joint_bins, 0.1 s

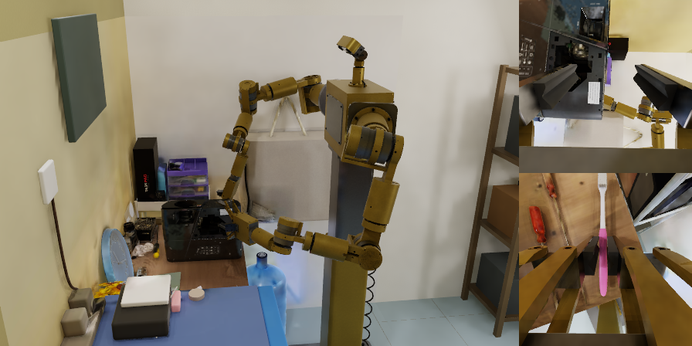R joints -11 92 -19 -53 71 72 101, 488 -168 40, 31 -12 -94, -37 -93 0, 11. L joints 79 79 -93 -92 -83 51 -22, 493 185 236, 49 -87 -7, 4 -5 100, 75. Camera 510 1777 972, -10 -93 -34, -99 10 0

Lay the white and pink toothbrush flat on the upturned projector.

128 128 128 128 128 128 128 11 128 128 128 128 128 128 128 211
